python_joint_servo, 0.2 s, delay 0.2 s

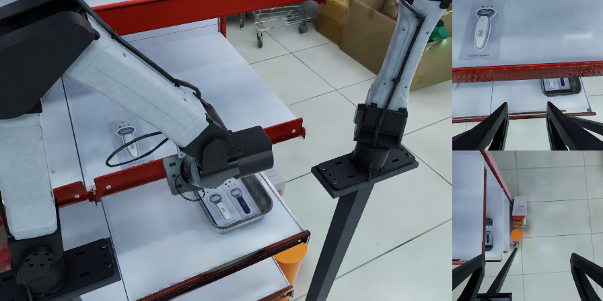R joints -40 91 111 -88 -17 -37, 277 -481 647, 46 0 -89, 0 -100 0, 98. L joints -91 101 50 -39 -45 -89, 111 35 375, 70 -2 -71, -3 -100 -1, 45. Camera -377 169 915, 66 -29 -70, -40 -92 0
right.servo_j([-0.705, 1.586, 1.929, -1.535, -0.302, -0.650])
right.gripper.move(0.098)
left.servo_j([-1.595, 1.762, 0.871, -0.675, -0.779, -1.558])
left.gripper.move(0.045)

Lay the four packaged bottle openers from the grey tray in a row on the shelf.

left.servo_j([-1.687, 1.952, 0.966, -0.716, -0.766, -1.738])
left.gripper.move(0.046)
